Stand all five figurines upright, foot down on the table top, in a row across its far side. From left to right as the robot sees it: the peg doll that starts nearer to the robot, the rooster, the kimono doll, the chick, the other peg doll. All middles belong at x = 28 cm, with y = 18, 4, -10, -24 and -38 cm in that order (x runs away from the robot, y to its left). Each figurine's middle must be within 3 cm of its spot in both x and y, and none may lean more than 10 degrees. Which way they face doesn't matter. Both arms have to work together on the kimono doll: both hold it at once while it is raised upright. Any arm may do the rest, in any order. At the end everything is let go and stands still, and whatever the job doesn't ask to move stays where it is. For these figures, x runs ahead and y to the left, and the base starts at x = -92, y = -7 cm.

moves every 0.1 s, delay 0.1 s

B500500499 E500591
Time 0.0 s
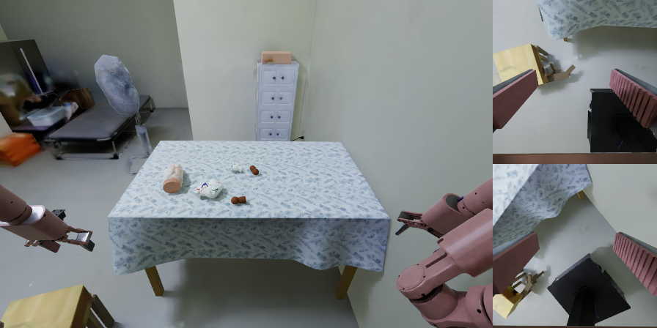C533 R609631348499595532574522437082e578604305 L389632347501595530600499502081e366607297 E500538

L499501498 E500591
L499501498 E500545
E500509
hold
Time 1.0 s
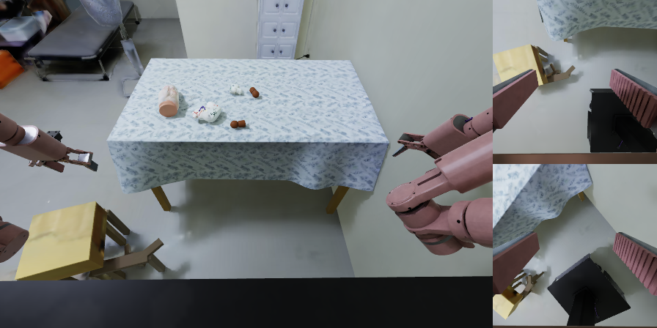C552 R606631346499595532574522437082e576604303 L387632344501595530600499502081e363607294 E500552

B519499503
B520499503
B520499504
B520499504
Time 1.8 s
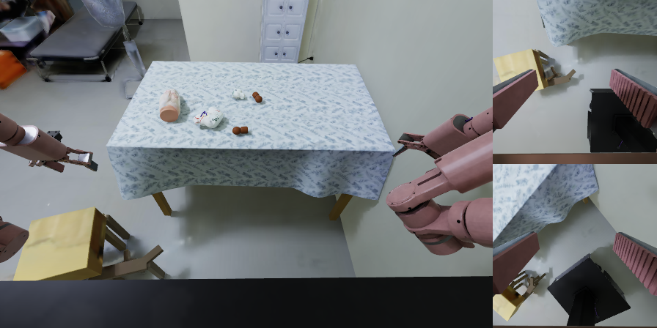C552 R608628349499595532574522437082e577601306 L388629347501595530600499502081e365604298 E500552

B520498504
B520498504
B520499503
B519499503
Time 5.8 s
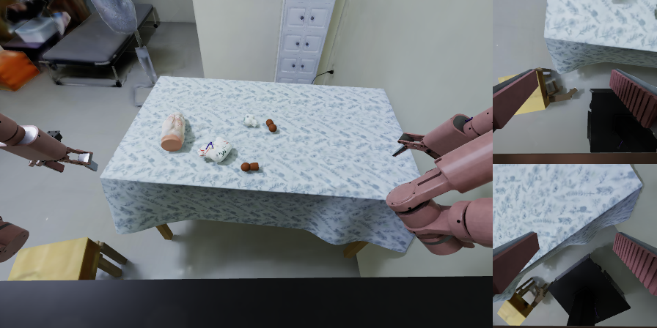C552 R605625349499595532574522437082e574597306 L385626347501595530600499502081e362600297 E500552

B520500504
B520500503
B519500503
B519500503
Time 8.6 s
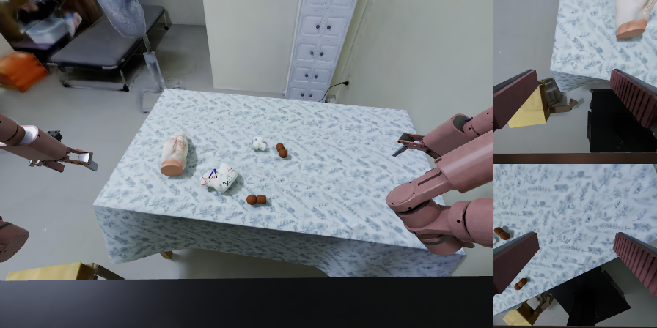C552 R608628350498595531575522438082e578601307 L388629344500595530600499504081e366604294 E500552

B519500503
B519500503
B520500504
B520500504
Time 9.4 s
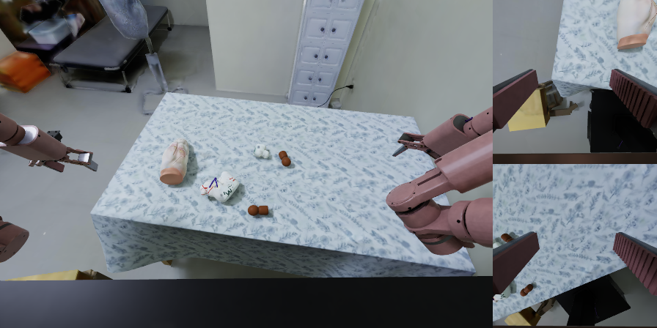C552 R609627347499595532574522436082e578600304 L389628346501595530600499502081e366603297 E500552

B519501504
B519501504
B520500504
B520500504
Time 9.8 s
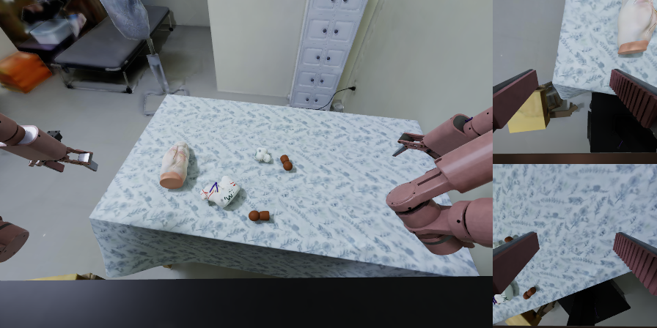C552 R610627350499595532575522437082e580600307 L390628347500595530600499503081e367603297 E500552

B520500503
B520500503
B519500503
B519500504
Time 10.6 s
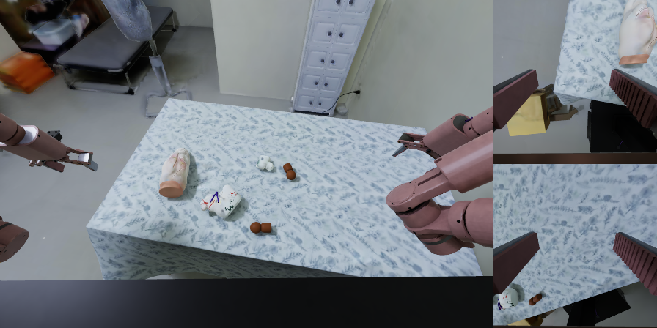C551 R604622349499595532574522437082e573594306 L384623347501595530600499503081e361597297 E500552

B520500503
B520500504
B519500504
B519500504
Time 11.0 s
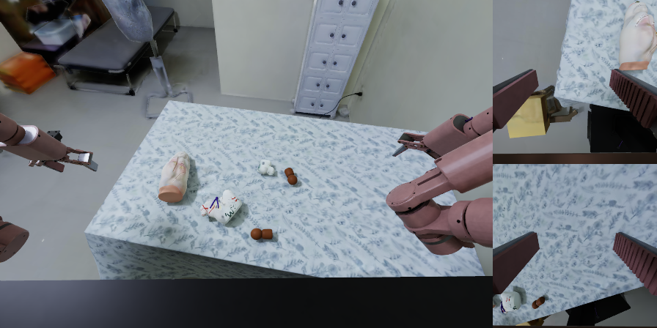C551 R608626349499595532574522436082e577599306 L388627348501595530600499502081e365602299 E500552

B519500504
B520500503
B520500503
B515500502
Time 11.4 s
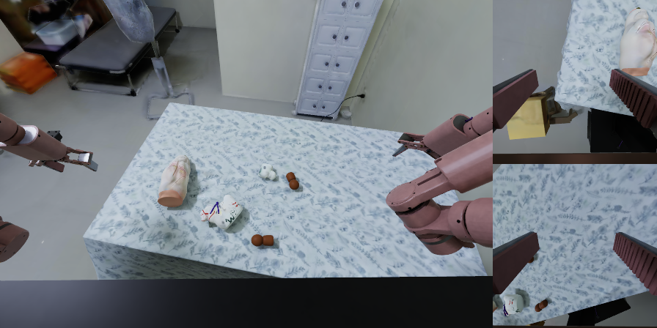C553 R604630349499595532574522436082e573602305 L384631348501595530600499502081e361605298 E500552

B510501502
B505501501
hold
hold
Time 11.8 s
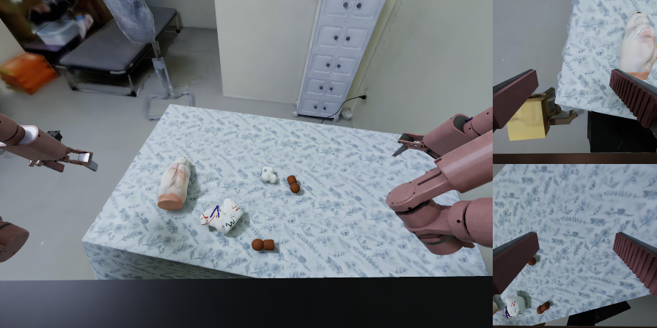C551 R611629350498595531575522438082e581602306 L391630344500595530600499504081e369605294 E500552

hold
R493498501501497499500
R486497503501493498500
R471501506502487497500
R458506508504483496500e462499475
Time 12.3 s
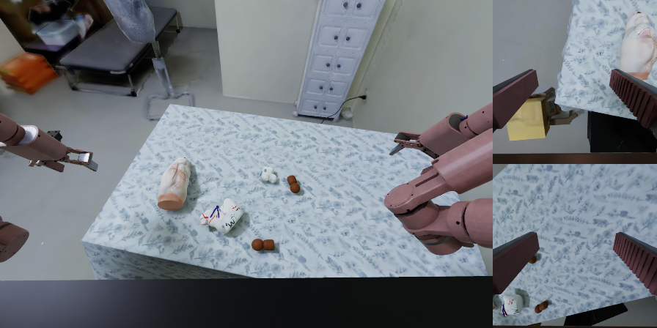C551 R605628351498594533582521447082e576602302 L391630344500595530600499504081e369605294 E500552

R449516508504482496500e457504461
R442525507503481496500
R444531506503481495500
R445534506503482496500e499521455
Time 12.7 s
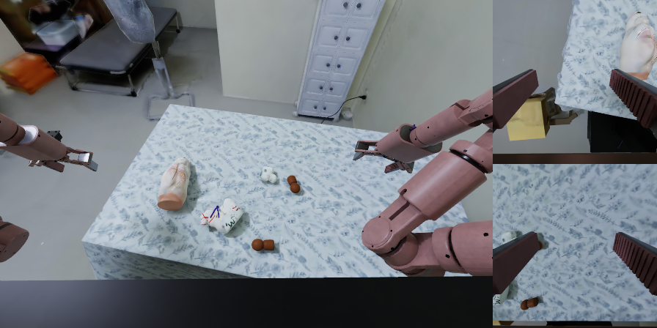C551 R582637356495592539595516474082e565606285 L391630344500595530600499504081e369605294 E500552

R447536506503483496500e512524461
R452538507504483494500
R453539507504483494500
R455539508504483494500e521515485
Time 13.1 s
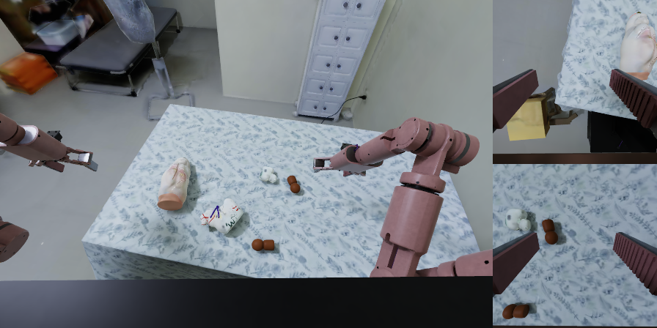C551 R559653360491589544600510500082e568613270 L391630344500595530600499504081e369605294 E500552

R464532508503484494500e526515496
R474526508504486494500
R482517506503490496500
R490511502501494497500
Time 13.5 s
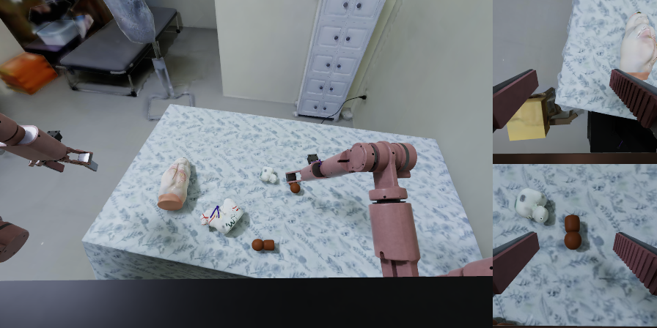C551 R545664362488588546598502521082e574617267 L391630344500595530600499504081e369605294 E500552

R496505502501497499500e509503504
Re508503504
hold
hold
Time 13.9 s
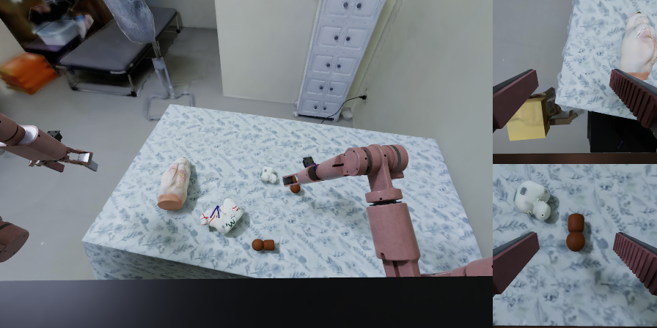C551 R545666363488588547597501524082e576618268 L391630344500595530600499504081e369605294 E500552

hold
R499503502
R499507504
R499515508
R497522511
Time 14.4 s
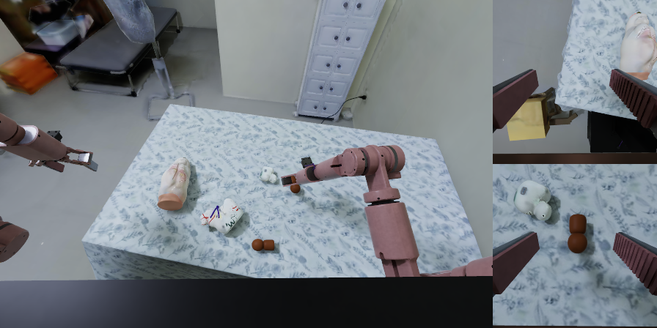C551 R544669365487587547597501524082e576618269 L391630344500595530600499504081e369605294 E500552

R497523511
R498521510
R499517508
R499514507
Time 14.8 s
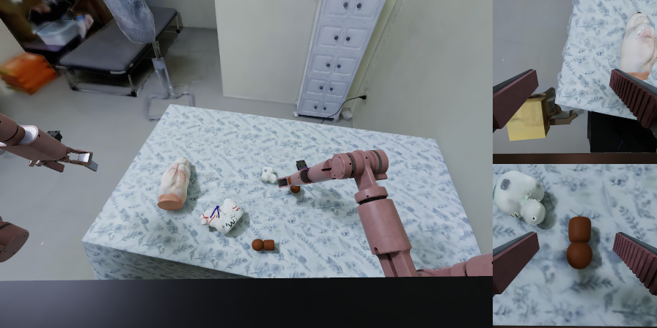C551 R542678369488587547597501524082e577618271 L391630344500595530600499504081e369605294 E500552

R500509505
R500505503
R500502501500501500460
R500500500500501500460
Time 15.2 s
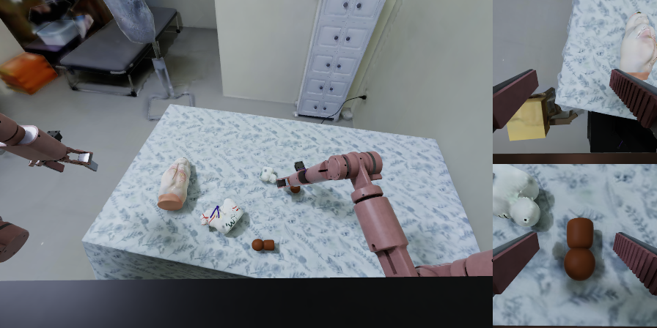C551 R542681370488588547597501523072e577618272 L391630344500595530600499504081e369605294 E500552

R500500500500500500460
R500500500500500500460
R500500500500500500463
R500500500500500500470
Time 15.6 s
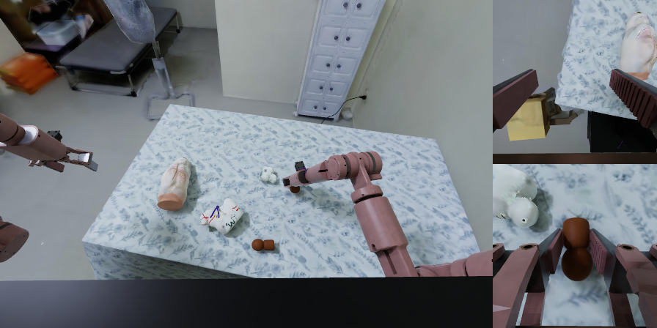C551 R542681370488587547597501523031e577618272 L391630344500595530600499504081e369605294 E500552

R500500500500500500470
R500500500500500500470
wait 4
R501495500
R501489500
R507480502501495494490
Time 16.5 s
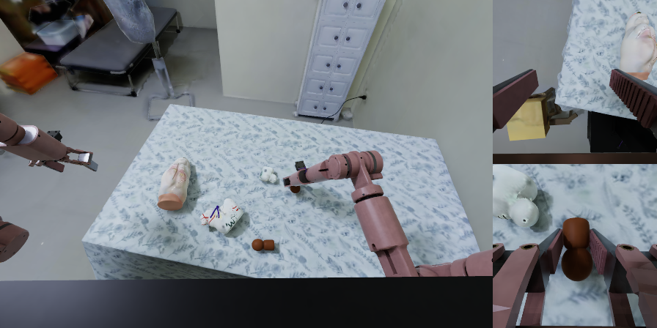C551 R543679370488588547597501523031e578618273 L391630344500595530600499504081e369605294 E500552

R513472504503491489490
R521472507504485483490
R530476507505480477490
R535481509504479474490
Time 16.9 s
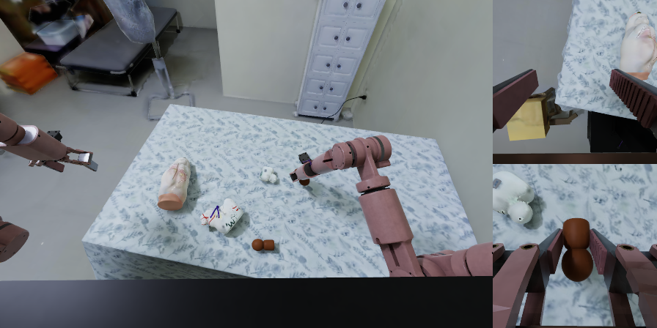C551 R552667372499586551587475543031e582618277 L391630344500595530600499504081e369605294 E500552

R537487509502479473490
R538490510501480473490
R538493509500480473490
R538495509498481473490
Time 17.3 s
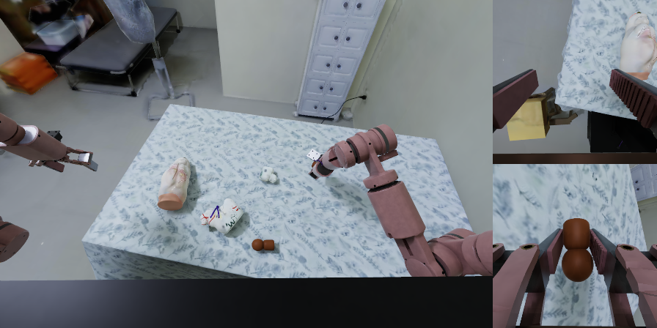C551 R568663376517581556551444566031e592618284 L391630344500595530600499504081e369605294 E500552

R539498509497482472490
R538500509495482472490
R538501508494482471490
R537503509492483471490
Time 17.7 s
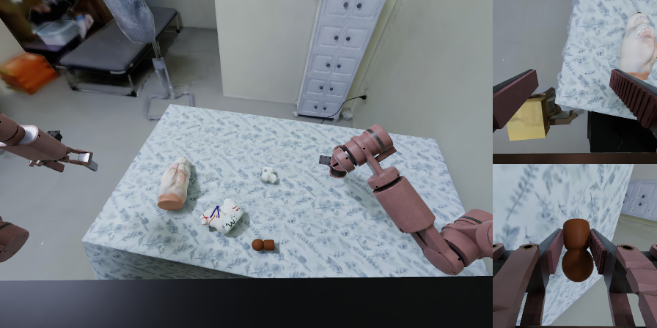C551 R584663380535573559502436577031e602617290 L391630344500595530600499504081e369605294 E500552

R537505508491484471490
R535507508490485472490
R534510507488486472490
R531512507487487472490
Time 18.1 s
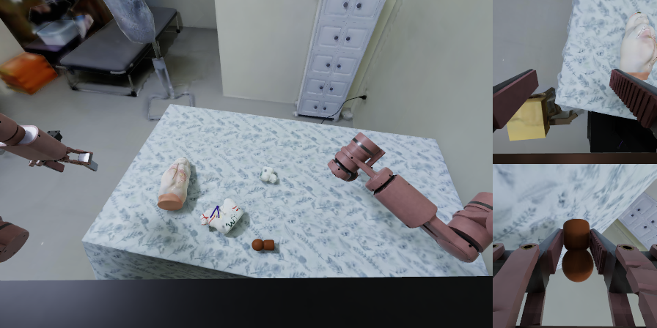C551 R600667384551562559458458580031e607614295 L391630344500595530600499504081e369605294 E500552

R528514506487488472490
R521516504488491477490
R514517503489493481490
R506516501493495487490
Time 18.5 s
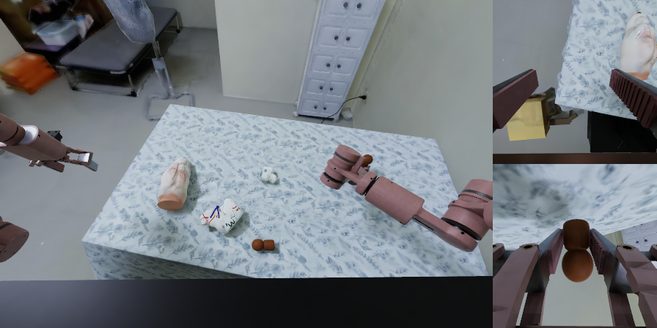C551 R611674386564550558436493577031e604612298 L391630344500595530600499504081e369605294 E500552

R501516500496498493490
R500514500498499497490
R499511499
R501507499
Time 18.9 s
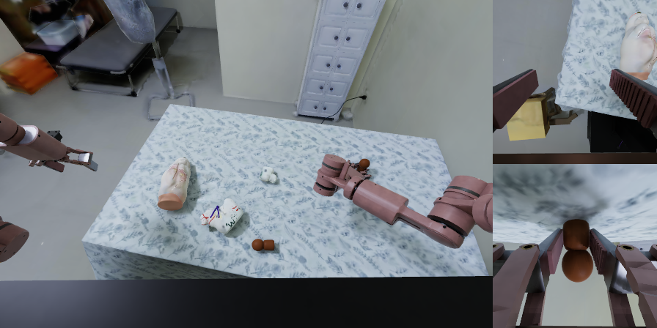C551 R611679387566547559434500575031e599611298 L391630344500595530600499504081e369605294 E500552

R500504499
R500502500
hold
hold
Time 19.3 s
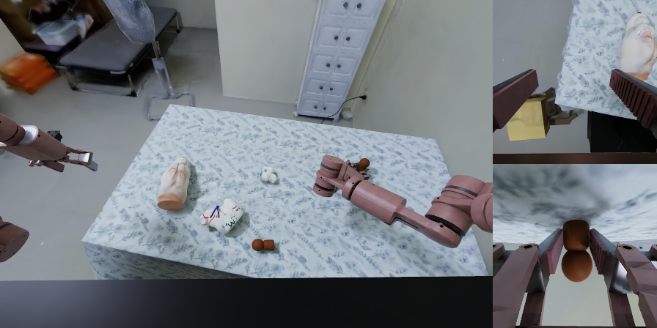C551 R611680387566547559434499575031e598610298 L391630344500595530600499504081e369605294 E500552

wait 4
R500502499
R499501499500500500520
R500501499499500500520
R500502499499500500517
hold
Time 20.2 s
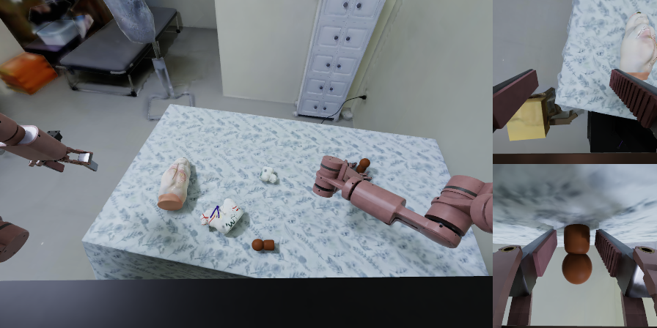C551 R611681387566548558434500575049e598610298 L391630344500595530600499504081e369605294 E500552

hold
hold
hold
R496496497500500500532
R493493494500500500532
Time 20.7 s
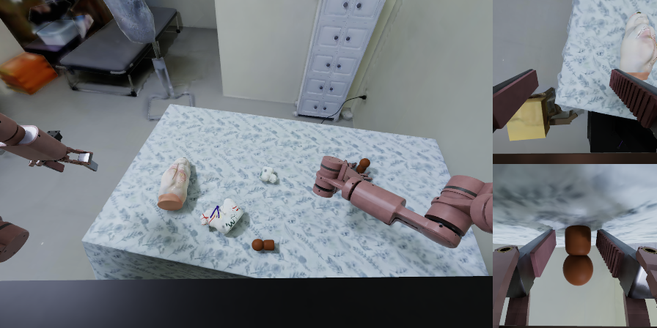C551 R610680386566548558434499575060e598611298 L391630344500595530600499504081e369605294 E500552

R487483490500500500521
R482473485500500500505
R482466486
R484461488
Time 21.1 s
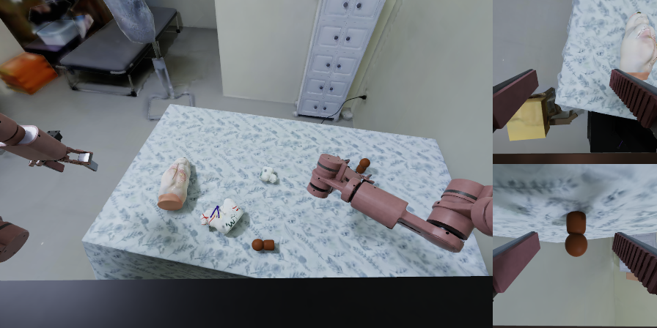C551 R603669380566548558434500575081e599612297 L391630344500595530600499504081e369605294 E500552

R490471493
R494482497
R497491499
hold
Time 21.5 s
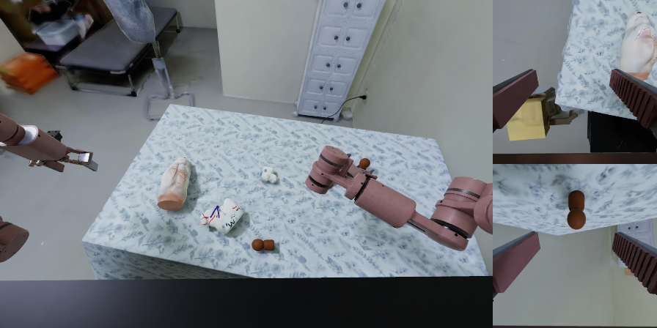C551 R600660378565548558434499575081e601612297 L391630344500595530600499504081e369605294 E500552

hold
hold
L507500498499503500500
L513500496499507499500
L528503492499513498500e494496502
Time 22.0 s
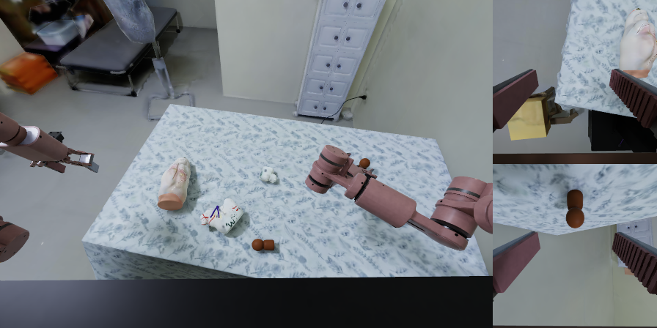C551 R600660378565548558434499575081e601611298 L393630343502596529600498500081e369605294 E500552

L540505488498518498500e494495504
L547508485498521498500
L554512484499521497500
L555514483499520497500
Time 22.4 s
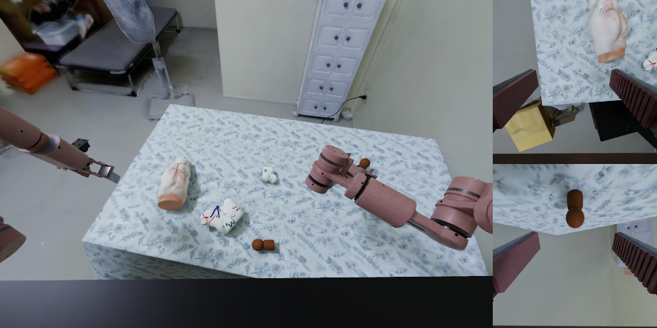C551 R600660378565548558434499575081e601611298 L414634337514596525595494470081e371605296 E500552

L555515482500520497500e511504502
L555517482500520497500e511506500
L552519482500519497500
L554518483501518496500
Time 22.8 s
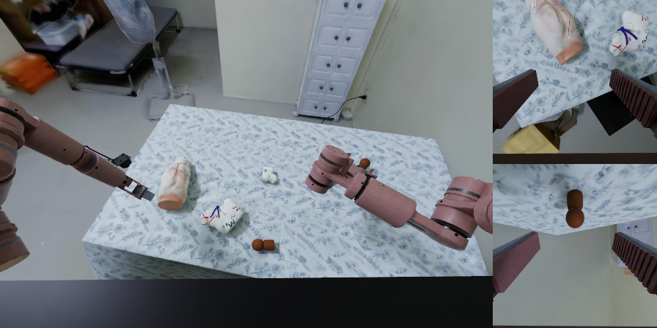C551 R600660378565548558434499575081e601611297 L439641331525595519581490442081e378608296 E500552

L554519482502518496500
L553520482502518496500
L552520482502518496500
L553520483503518496500
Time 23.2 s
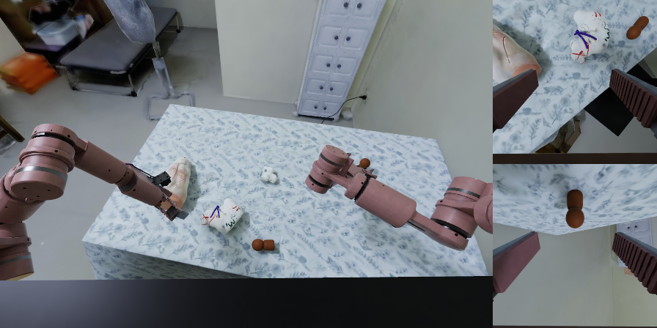C551 R600660378565548558434499575081e601611297 L463649324536592514561488422081e386612294 E500552

L553520483503518495500
L553520483504518495500
L552520483505519495500e525511486
L551519484505520493500e524511484
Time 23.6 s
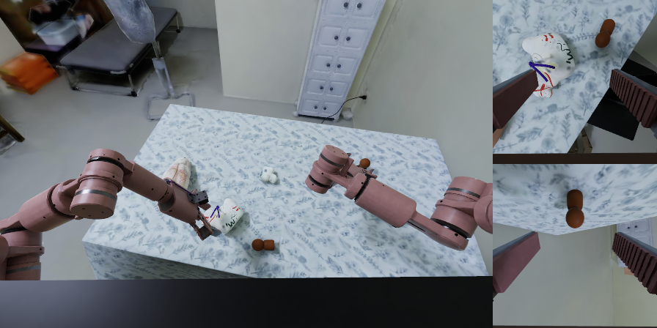C551 R600660378565548558434499575081e601611297 L487658317546588508534491406081e394615292 E500552

L552518484505520492500
L542515487506518493500
L533512490506515494500e514505490
L521507494504510496500e513506487
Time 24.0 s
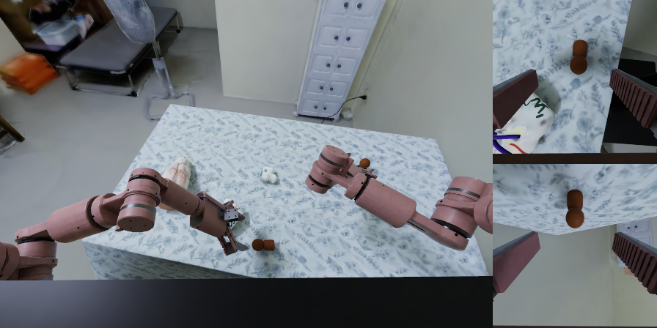C551 R600660378565548558434499575081e601611297 L506665313557582502505498400081e401617288 E500552

L512503496502506497500
L505501498501503499500
hold
hold
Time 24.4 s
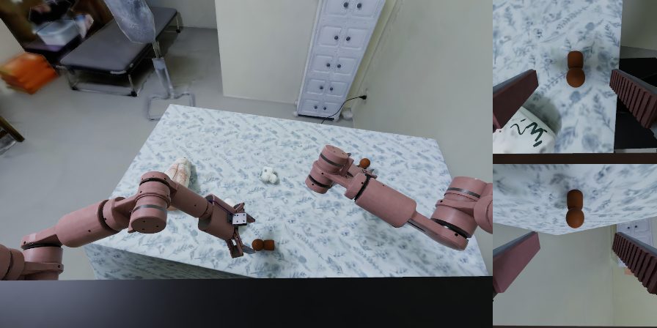C551 R600660378565548558434499575081e601611297 L509666312559581501501500400081e404618286 E500552

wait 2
L503504500
L505507499
L510514498e512507484
L514520498500499500500e517508479
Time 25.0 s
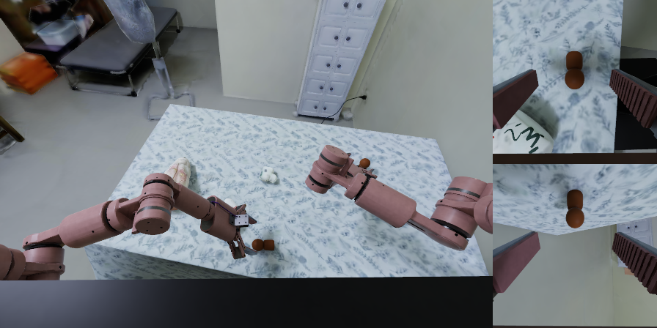C551 R600660378565548558434499575081e601611297 L511669312559581500500501400081e406619285 E500552

L515520497
L514520498
L512516500
L509512500e512502488
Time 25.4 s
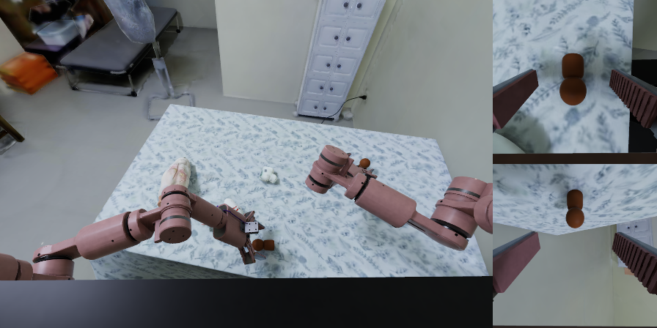C551 R600660378565548558434499575081e601611297 L517678311559581501501500400081e412620280 E500552

L506507500e511503486
L504504498
L501502500500499500460
L500501500500499500460
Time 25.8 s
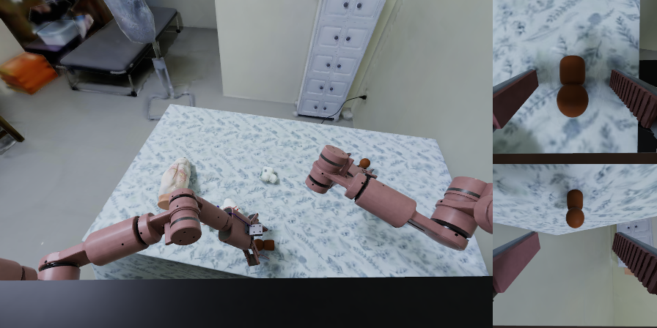C551 R600660378565548558434499575081e601611297 L519680311559581501502500400070e415621277 E500552

L500500500500500500460
L500500500500500500460
L500500500500500500464
L500500500500500500470
